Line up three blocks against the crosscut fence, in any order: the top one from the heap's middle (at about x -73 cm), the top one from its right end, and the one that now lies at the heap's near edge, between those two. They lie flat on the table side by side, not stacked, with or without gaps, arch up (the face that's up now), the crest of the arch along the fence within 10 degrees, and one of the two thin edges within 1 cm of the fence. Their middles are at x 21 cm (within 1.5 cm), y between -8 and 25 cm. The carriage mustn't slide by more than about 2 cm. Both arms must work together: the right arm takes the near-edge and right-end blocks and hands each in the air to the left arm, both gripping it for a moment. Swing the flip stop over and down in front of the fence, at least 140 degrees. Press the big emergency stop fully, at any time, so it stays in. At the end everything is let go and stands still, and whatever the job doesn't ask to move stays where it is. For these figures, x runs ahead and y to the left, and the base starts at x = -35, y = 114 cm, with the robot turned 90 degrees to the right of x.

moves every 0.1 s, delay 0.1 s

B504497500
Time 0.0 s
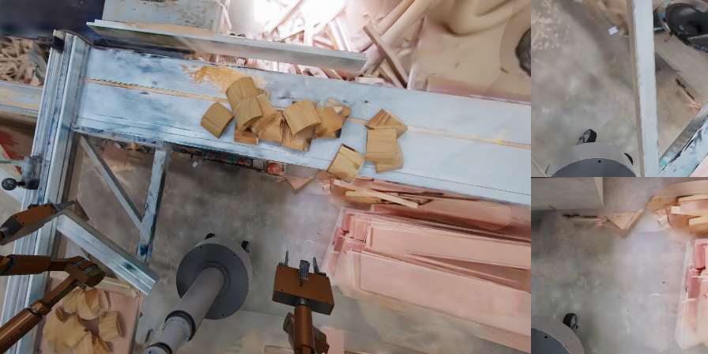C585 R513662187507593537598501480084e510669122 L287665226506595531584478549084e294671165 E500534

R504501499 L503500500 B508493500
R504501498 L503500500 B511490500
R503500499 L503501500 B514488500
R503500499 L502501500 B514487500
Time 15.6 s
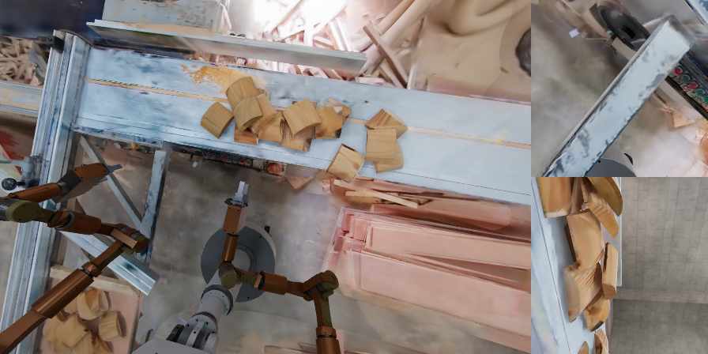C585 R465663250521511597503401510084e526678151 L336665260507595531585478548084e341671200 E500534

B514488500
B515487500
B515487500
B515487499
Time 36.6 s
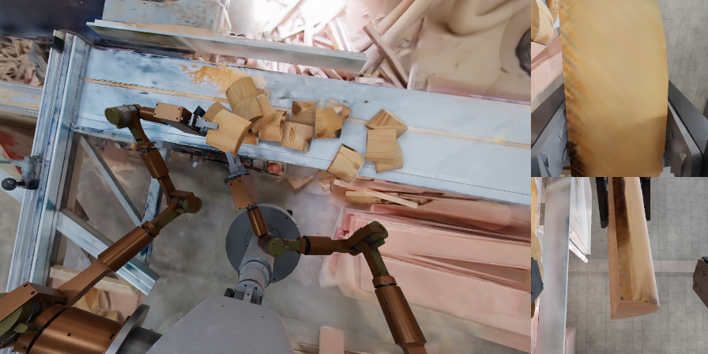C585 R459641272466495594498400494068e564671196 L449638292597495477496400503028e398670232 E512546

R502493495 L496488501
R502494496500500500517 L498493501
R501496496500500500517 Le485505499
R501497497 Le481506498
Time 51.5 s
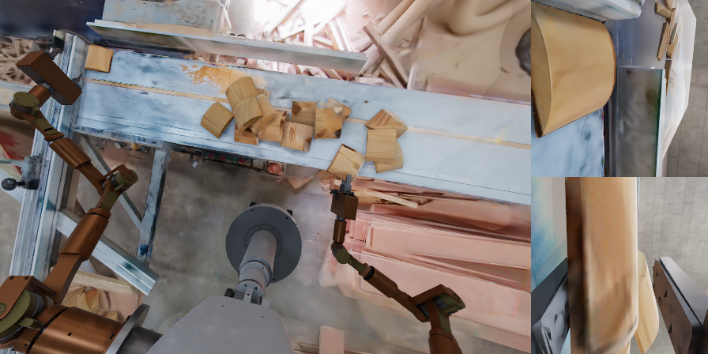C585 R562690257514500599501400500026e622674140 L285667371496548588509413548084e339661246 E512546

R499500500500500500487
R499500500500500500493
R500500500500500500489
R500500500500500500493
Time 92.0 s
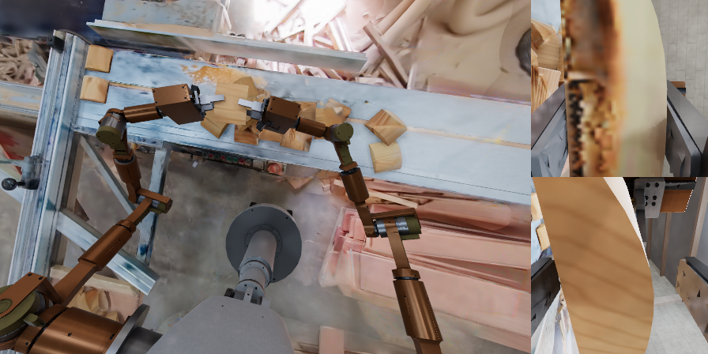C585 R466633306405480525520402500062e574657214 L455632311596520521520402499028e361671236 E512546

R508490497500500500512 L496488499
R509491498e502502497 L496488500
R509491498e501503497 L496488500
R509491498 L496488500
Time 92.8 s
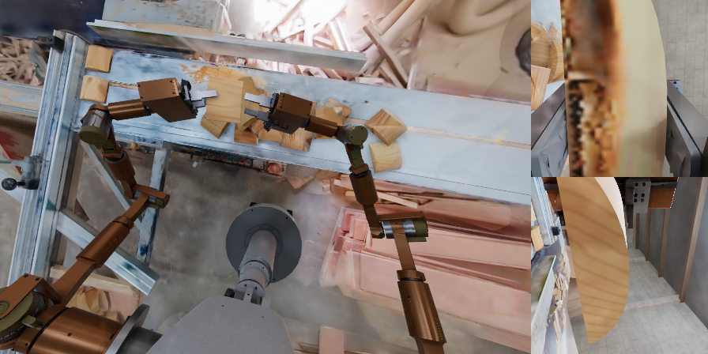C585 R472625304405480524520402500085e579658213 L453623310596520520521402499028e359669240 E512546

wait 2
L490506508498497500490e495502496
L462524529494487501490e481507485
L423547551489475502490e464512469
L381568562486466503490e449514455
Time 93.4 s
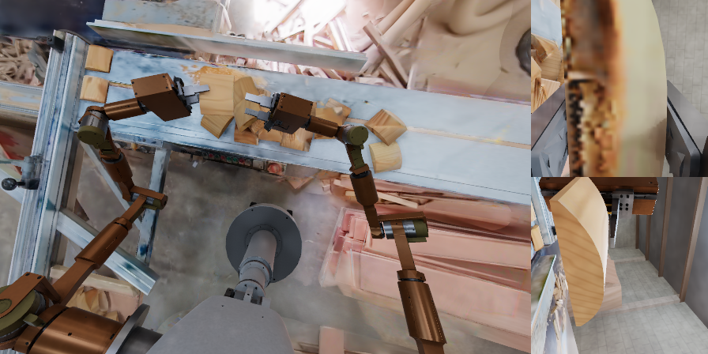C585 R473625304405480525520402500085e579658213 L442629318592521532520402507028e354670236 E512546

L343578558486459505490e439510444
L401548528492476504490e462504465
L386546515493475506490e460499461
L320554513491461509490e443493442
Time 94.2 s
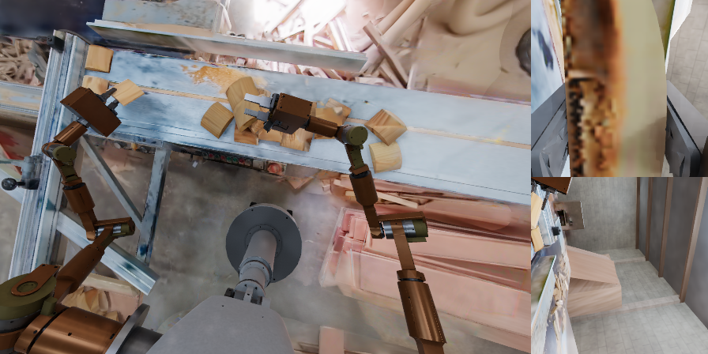C585 R473625304405480524520402500085e579658213 L327668336527545585509411545028e317670199 E512546

L416500478499486508490e477486473
L403493473501483509490e474483469
L428492478501487508490e481486477
L475497490500495503490e492494491
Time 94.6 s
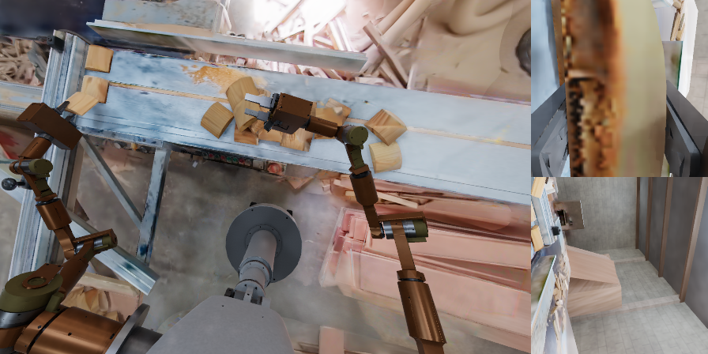C585 R472625304405480524520402500085e579658213 L284667326497547588509412547028e305663186 E512546

L497500498
hold
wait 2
L498505503
L496510504
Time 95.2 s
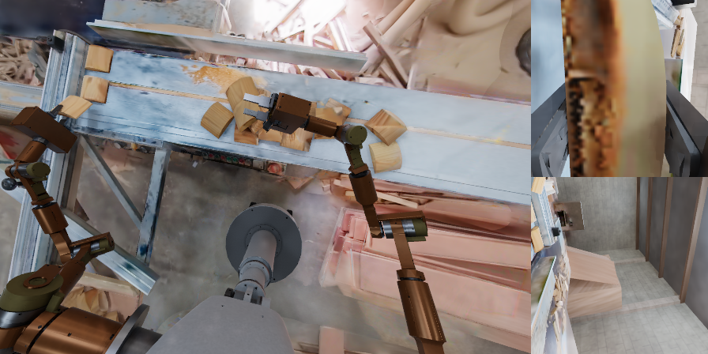C585 R472625304405480524520402500085e579658214 L280667324494547588509412547028e303662183 E512546

L495512504
L495513505499501500490
L496512505
L495511505
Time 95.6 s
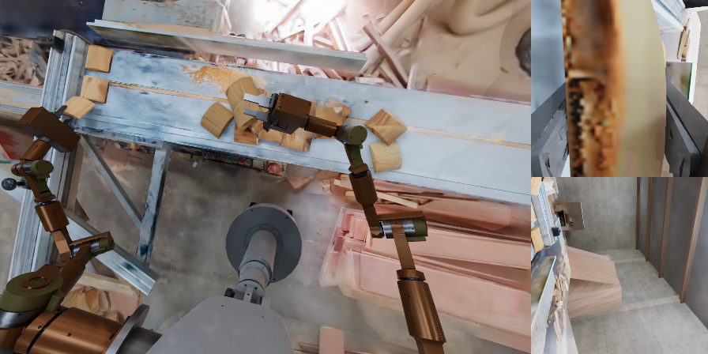C585 R472625304405480524520402500085e579658213 L278673326495548588509413548028e303662183 E512546

L497507503
L497507502
L495511502
L497508501
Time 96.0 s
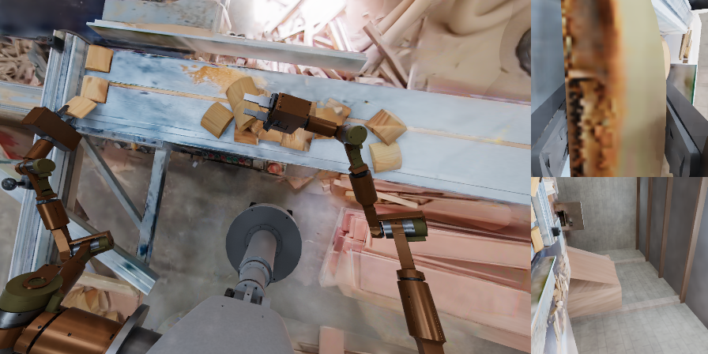C585 R472625304405480524520402500085e579658213 L276676327495547588509413548028e303662184 E512546

L499504500
L498506500
L499507501
L499507500
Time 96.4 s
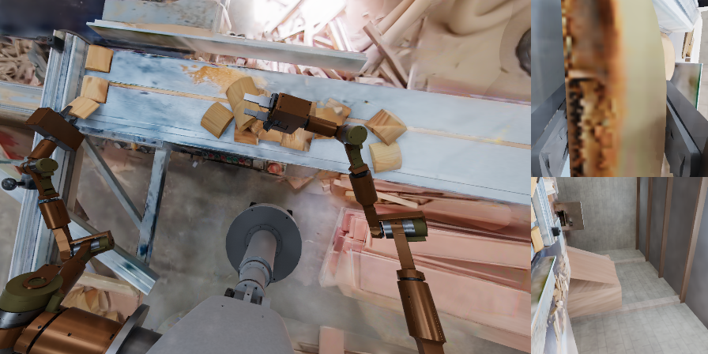C585 R472625304405480524520402500085e579658213 L277678328496547588510412547028e303662184 E512546

L500504500500500500514
L499502500500500500508
hold
hold
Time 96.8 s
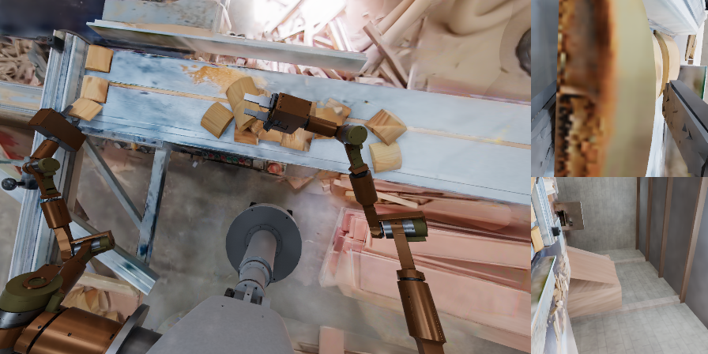C585 R472625304405480524520402500085e579658213 L276681328496548588509413548037e304662184 E512546

hold
hold
hold
L501500500500500500514
L500500500500500500514
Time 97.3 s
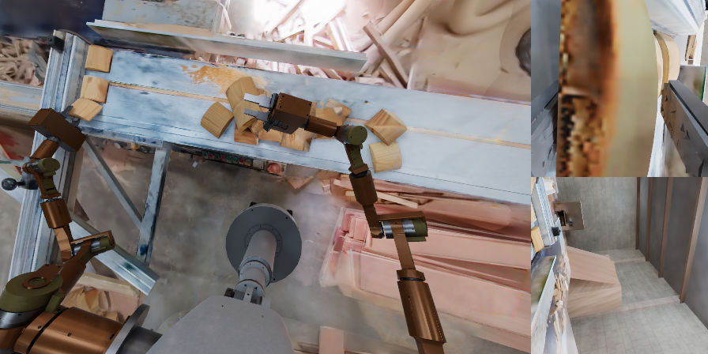C585 R472625304405480524520402500085e579658213 L276680328496548588509413548042e303662184 E512546

hold
hold
hold
hold
L501500500500500500516
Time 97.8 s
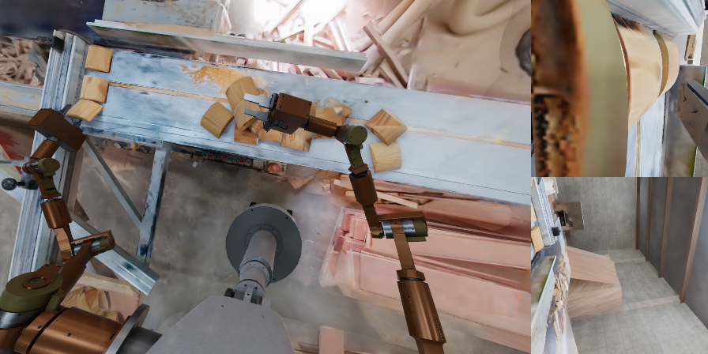C585 R472625304405480524520402500085e579658213 L276680328496547588509413548050e304662184 E512546

L501500500500500500516
hold
hold
hold
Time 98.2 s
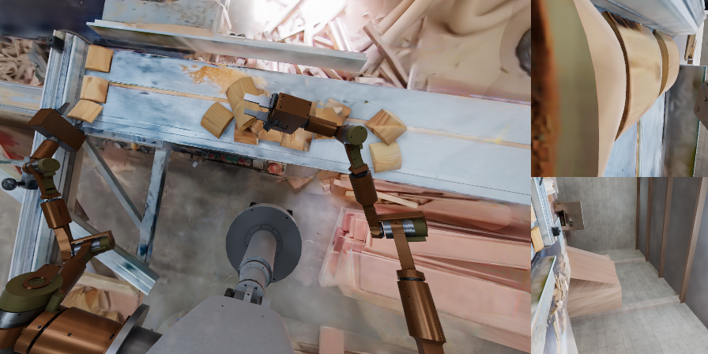C585 R472625304405480524520402500085e579658213 L276680328496547588509413548066e304662184 E512546

hold
L500500495
L499500489
L498501486
L499501486
L499500486
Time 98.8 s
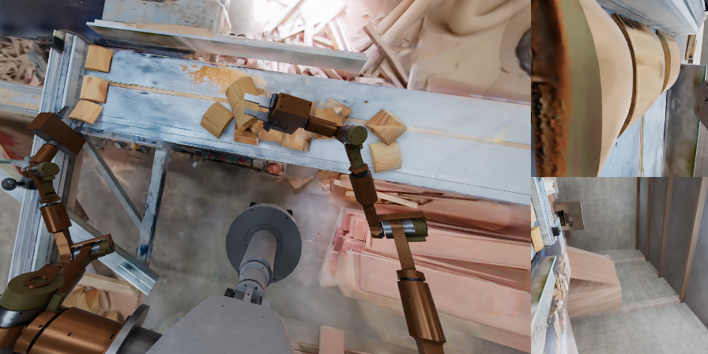C585 R472625304405480524520402500085e579658213 L275680323496547588509413548066e303662180 E512546

L499500486
L499501492
L499498493
L499493490
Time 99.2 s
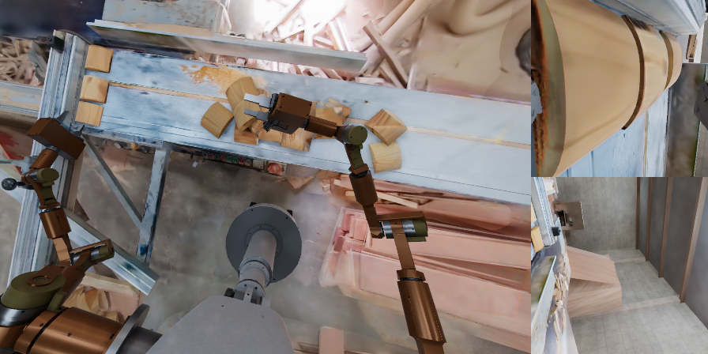C585 R472625304405480524520402500085e579658213 L275680319496547588509412548066e303662175 E512546

L499492489
L499495492
L499492495500500500518
L500488496500500500518
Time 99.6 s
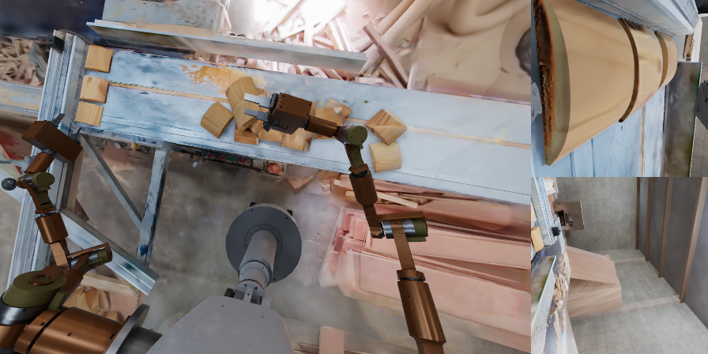C585 R472625304405480524520402500085e579658213 L275677315496547588510412547073e302660172 E512546

L500487496
L500487497
L500487497
L499487496
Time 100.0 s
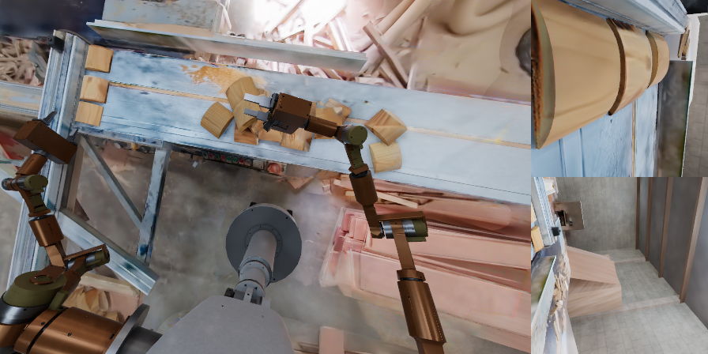C585 R472625304405480524520402500085e579658213 L275671313496547588509412547085e301659171 E512546

L499489497
L500495499
hold
hold
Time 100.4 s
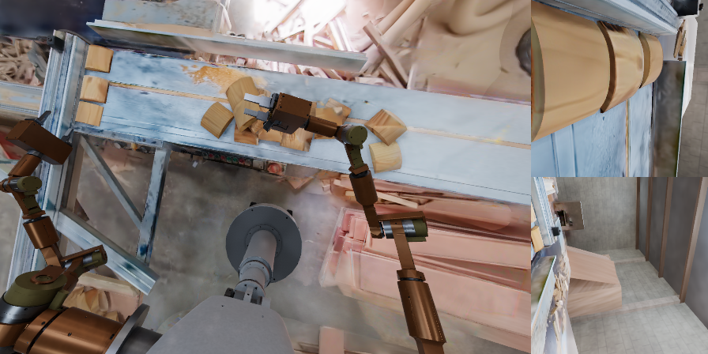C585 R472625304405480524520402500085e579658213 L275668312496547588510412547085e299657170 E512546

hold
L500494502499506504500
L501489503499512508500
L499491502500509505500
L499491502499509505500
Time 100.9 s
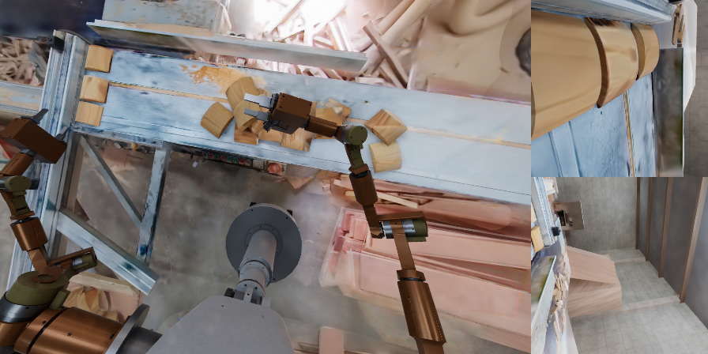C585 R472625304405480524520402500085e579658213 L275664313502547588520413546085e293651170 E512546

L500488503499513509500
L499492502500508506500
L499491501499509505500
L499489501499514508500
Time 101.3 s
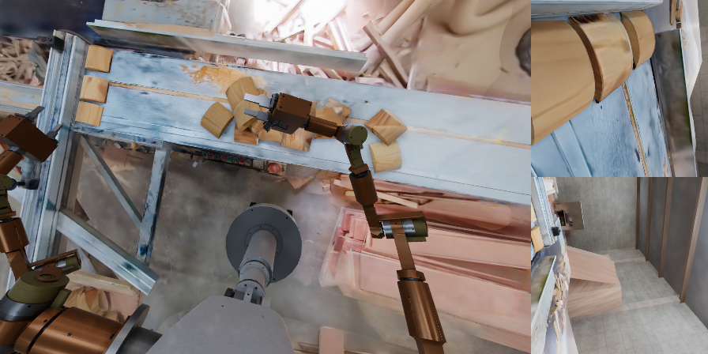C585 R472625304405480524520402500085e579658213 L275661314510549587535417543085e286642171 E512546

L498486502499515509500
L497486502499515509500
L498487501499515509500
L497488500499514509500
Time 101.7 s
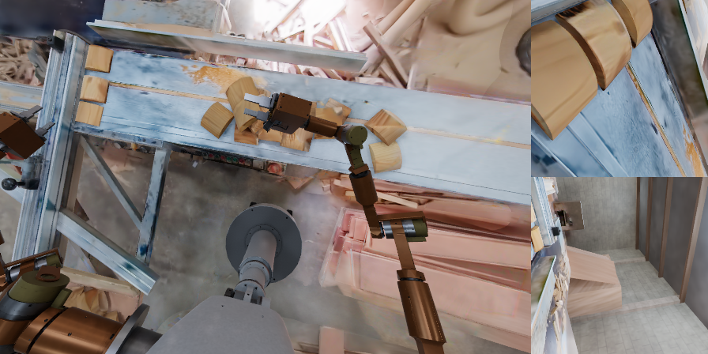C585 R472625304405480524520402500085e579658213 L274656314523553581555424534085e279633175 E512546

L497487500499515509500
L496487500499516509500
L495487499500515509500
L495487499500515509500
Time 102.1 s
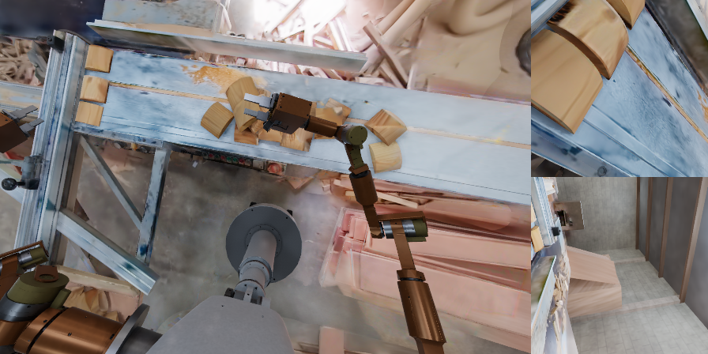C585 R472625304405480524520402500085e579658213 L273651314533559574572434521085e275626182 E512546

L495488498499515509500
L494488498499515509500
L493489497499515509500
L493489497499515509500
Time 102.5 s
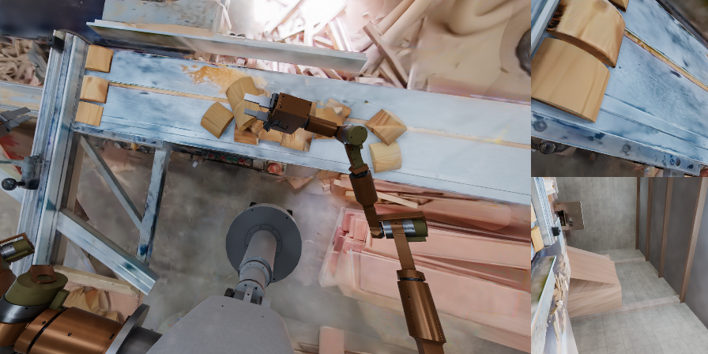C585 R472625304405480524520402500085e579658213 L270646312540565565583445503085e272619190 E512546

L493488496500515509500
L492489495499514509500
L495494498499508505500
L495494498500508505500
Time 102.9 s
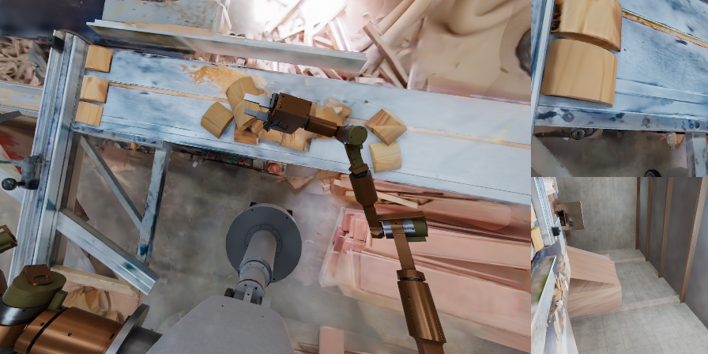C585 R472625304405480524520402500085e579658213 L267642311544571555589456486085e270610197 E512546

L492493495500513508500
L495493497500509506500
L495493497499508505500
L491494494499512507500
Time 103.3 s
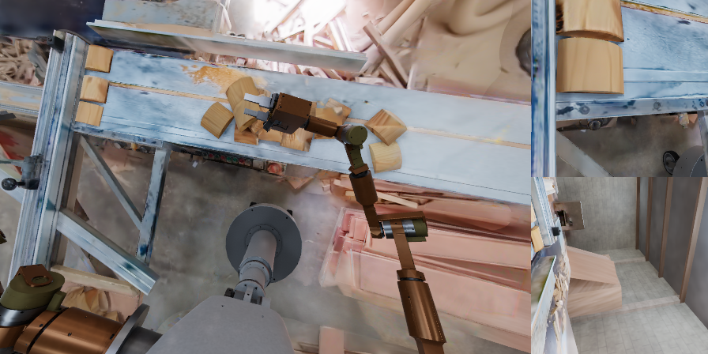C585 R472625304405480524520402500085e579658213 L264640309545576548589464473085e269605201 E512546

L493493497500509506500
L494494496499508506500
L492494494499512507500
L493494496500509505500
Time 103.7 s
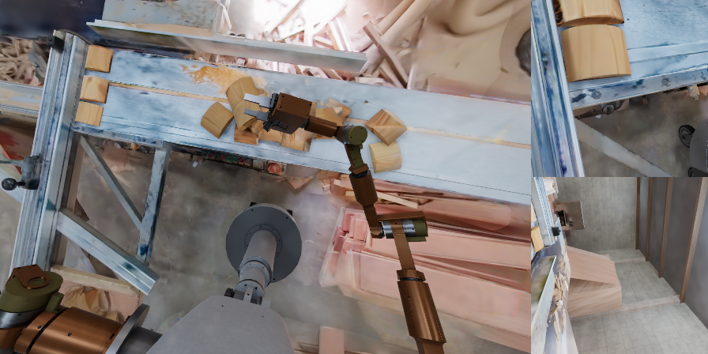C585 R472625304405480524520402500085e579658213 L261638306544581539587472459085e269599206 E512546

L493494496500508505500
L491494493499511507500
L492494495500510506500
L492494495500509506500
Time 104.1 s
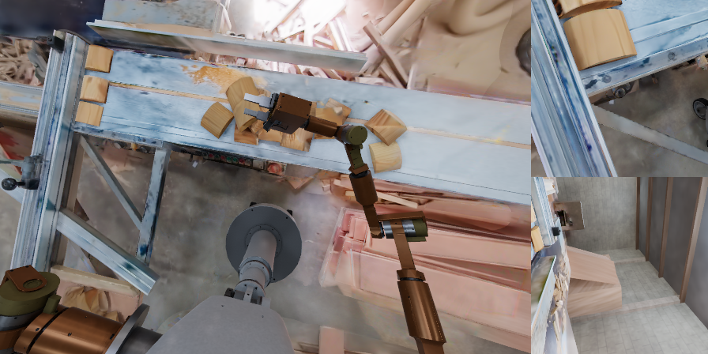C585 R472625304405480524520402500085e579658213 L258635304542585532582479447085e269593210 E512546

L491494493499510507500
L491494494499510506500
L491495494500510505500
L490494493500510506500
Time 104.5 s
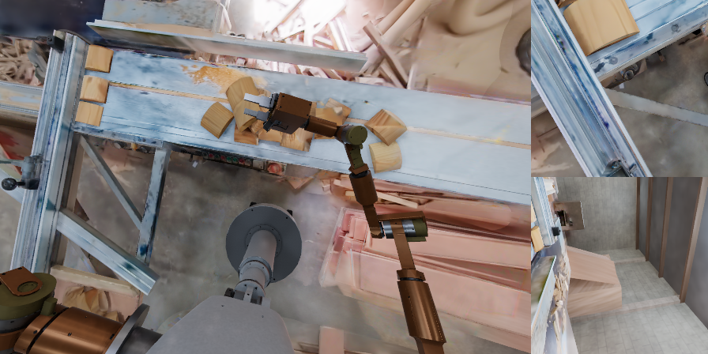C585 R472625304405480524520402500085e579658213 L254633301538589525575486435085e270588214 E512546

L490495493499509506500
L491495494500509506500
L490495493500510506500
L489495492499510506500
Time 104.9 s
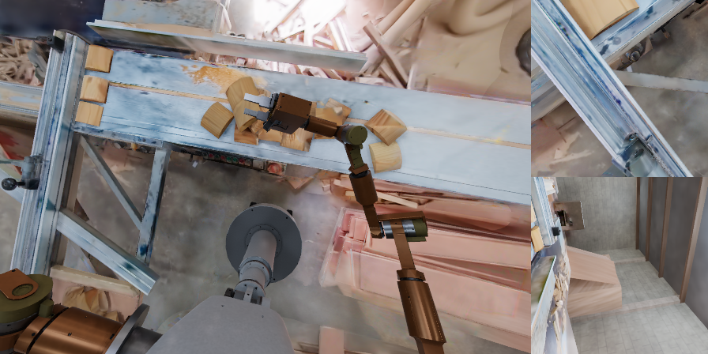C585 R472625304405480524520402500085e579658213 L250631298533592519565492425085e271585216 E512546

L494496496500505504500
L495497496500506504500
L491497493499509505500
L490496493500509505500
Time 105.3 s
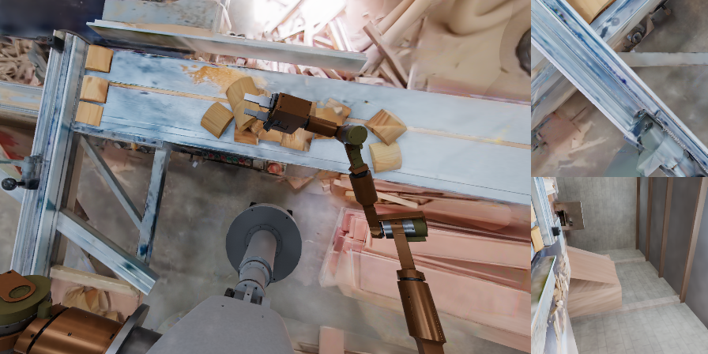C585 R472625304405480524520402500085e579658213 L246630295528595514556496417085e271582217 E512546

L493497495500506504500
L493498494499506504500
L491496493500508505500
L489496492500509506500
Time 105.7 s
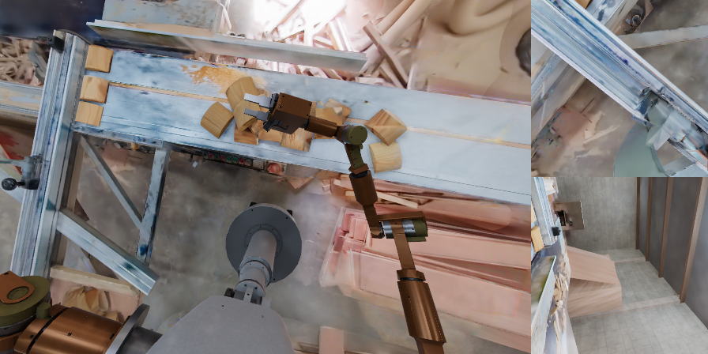C585 R472625304405480524520402500085e579658213 L243629292523597511547499412085e271580217 E512546

L491498493499506504500
L492498493499506504500
L490497493500508505500
L489497491500508505500
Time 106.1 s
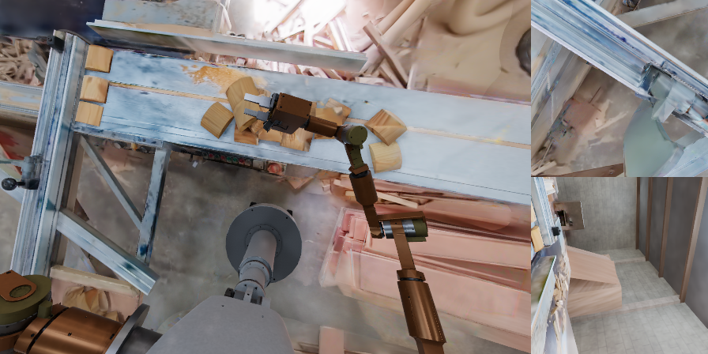C585 R472625304405480524520402500085e579658213 L239628289517598508536501407085e271578216 E512546

L491498493499507504500
L491499493499507504500
L490497492500508505500
L488498490499508506500
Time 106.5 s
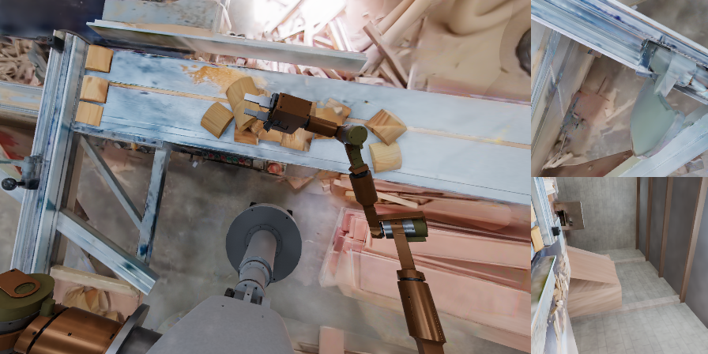C585 R472625304405480524520402500085e579658213 L235626286511599506525503403085e270577214 E512546

L490498492499507505500
L491499492499506504500
L489498491499507504500
L489498490500508505500
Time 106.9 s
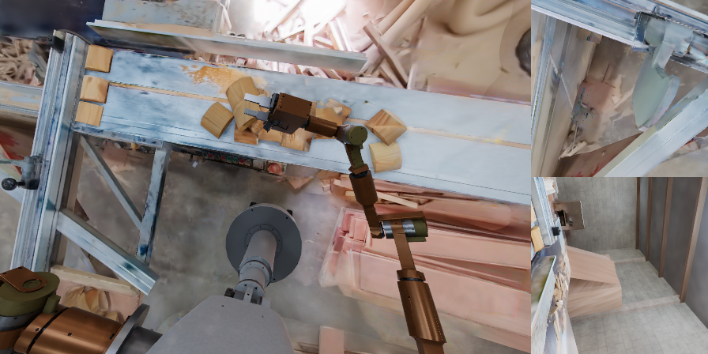C585 R472625304405480524520402500085e579658213 L230625282504600504514503401085e269577211 E512546

L490499491500507505500
L490500491499507504500
L491499492499506503500
L492499493499505503500
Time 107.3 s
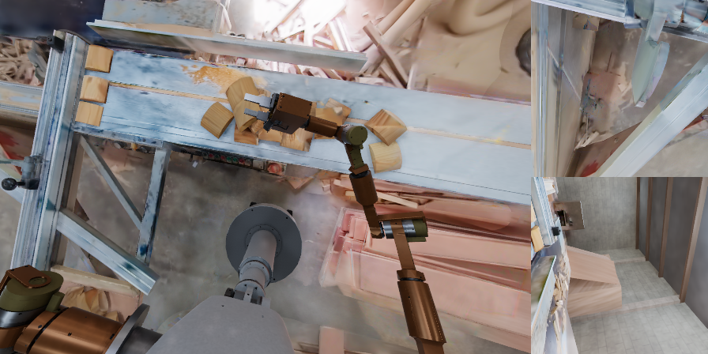C585 R472625304405480524520402500085e579658213 L226624279498600503503503400085e268578208 E512546

L493499494500505503500
L493499495500504503500
L494499495500504503500
L496500496500503502500
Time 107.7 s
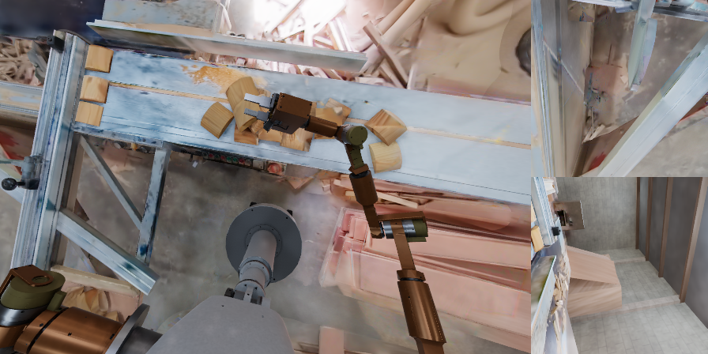C585 R472625304405480524520402500085e579658213 L223624276494600503495503400085e268579206 E512546

L496501497499502501500
L496500497499503501500
L496499496500503502500
L496499496
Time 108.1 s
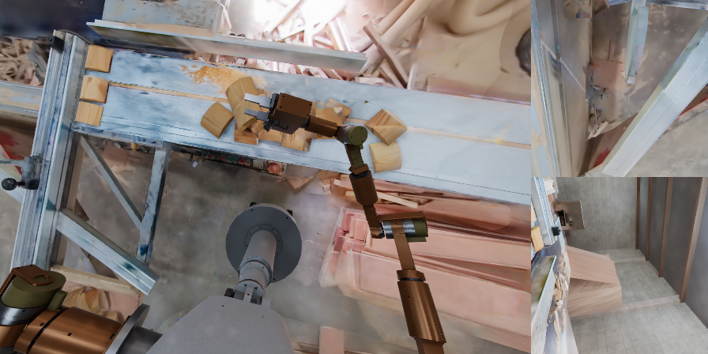C585 R472625304405480524520402500085e579658213 L221624275491600503491502400085e267580205 E512546

L497500497500502501500
L497500498
L497500498500502501500
L497500497
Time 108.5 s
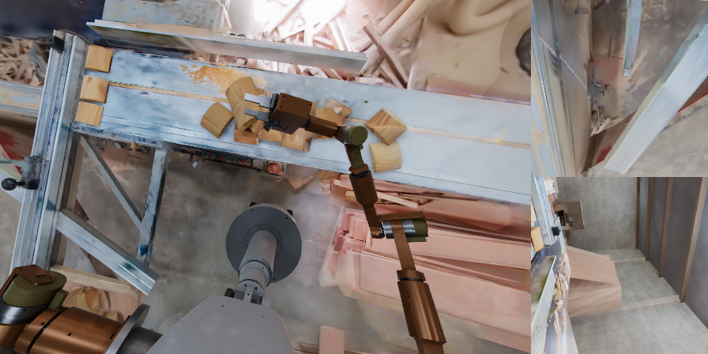C585 R472625304405480524520402500085e579658213 L220623274490599503488502401085e267581204 E512546

L498500497500502501500
L498500498
L498500499499501501500
L498500499
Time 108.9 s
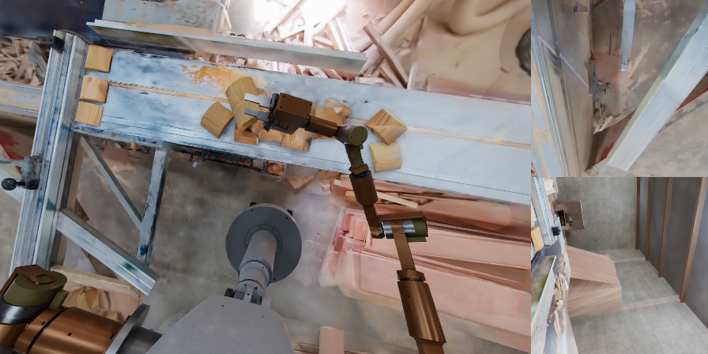C585 R472625304405480524520402500085e579658213 L219623273489599503486502401085e267582203 E512546

L498500498500501501500
L498500498
L498500498500502501500
L498500498
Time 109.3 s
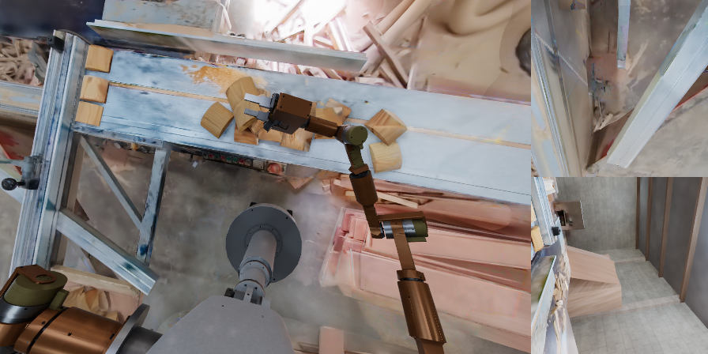C585 R472625304405480524520402500085e579658213 L218623272487599503484501401085e267582203 E512546

L498500498
L498500498500501501500
L498500498
hold
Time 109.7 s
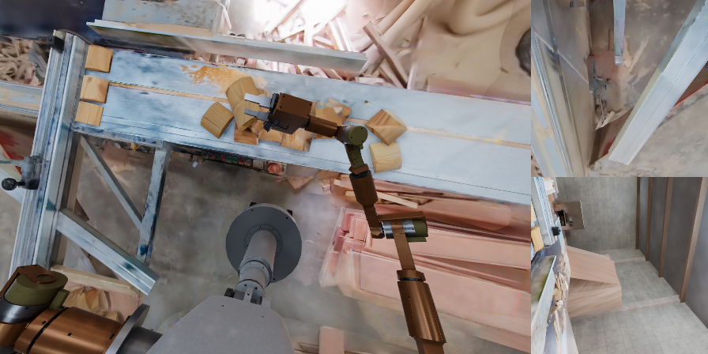C585 R472625304405480524520402500085e579658213 L217623272486599503483501402085e267583202 E512546

hold
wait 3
L500506500500501499495
L500512500499501497495
L500514501499500497495
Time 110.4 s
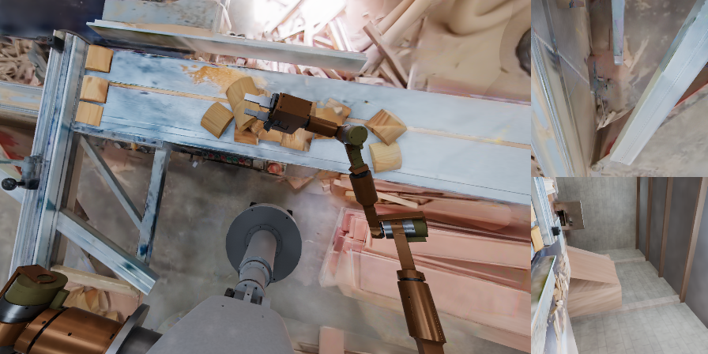C585 R472625304405480524520402500085e579658213 L217625271487599503482501402081e267583202 E512546

L499514501499500497495
L499514500499500497495
L500513500500500497495
L500513500500500497495
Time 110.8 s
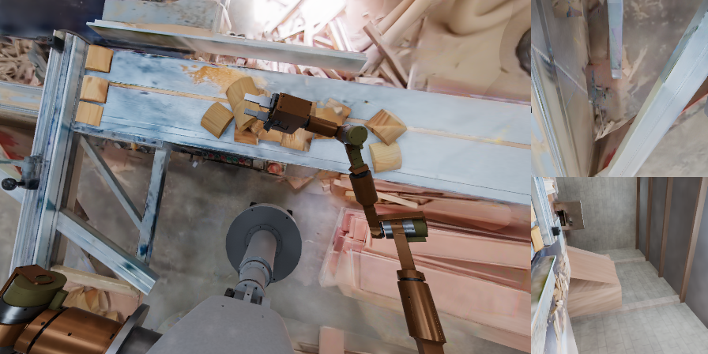C585 R472625304405480524520402500085e579658213 L217630272491600502482500402075e267584204 E512546

L500514501499500497495
L500514501499500497495
L500514501500500497495
L499513501500500497495
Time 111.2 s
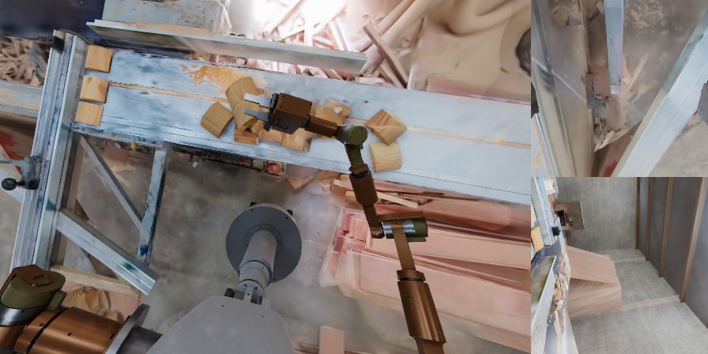C585 R472625304405480524520402500085e579658213 L217637272496600501481500402069e268585205 E512546

L499513500499500497495
L500513501500500498495
L501513501500500500495
L500514500500500500495
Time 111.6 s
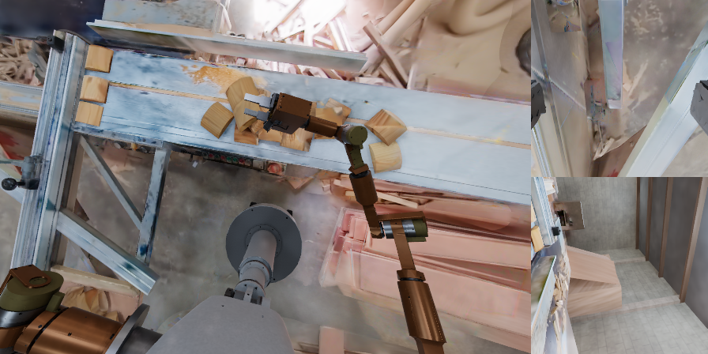C585 R472625304405480524520402500085e579658213 L216643272499600500481500402062e268587207 E512546

L500515500500500500495
L500514500500500500495
L500514499500500500495
L500509500500500500495
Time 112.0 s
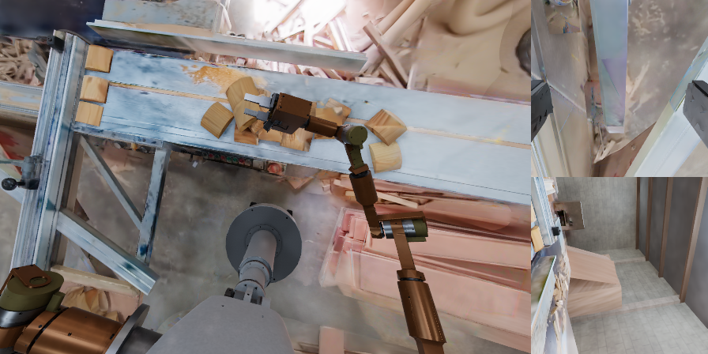C585 R472625304405480524520402500085e579658213 L216649272499600500481500402056e268590207 E512546

L500507500500500500495
L500508500500500500495
L500505500500500500495
L501501501500500500495
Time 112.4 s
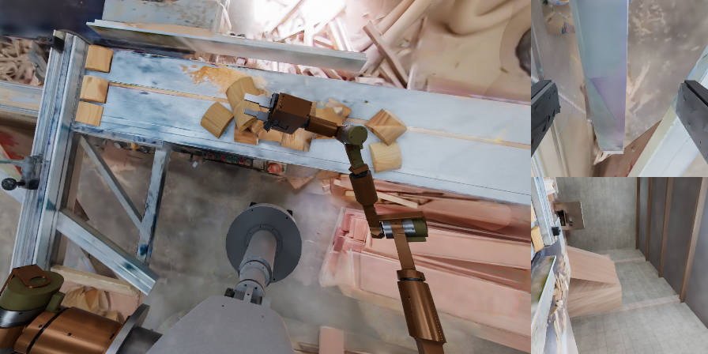C585 R472625304405480524520402500085e579658213 L216652272499600501481500402049e268592206 E512546

L500500500500500500495
L500500500500500500495
L500500500500500500495
L500500500500500500495
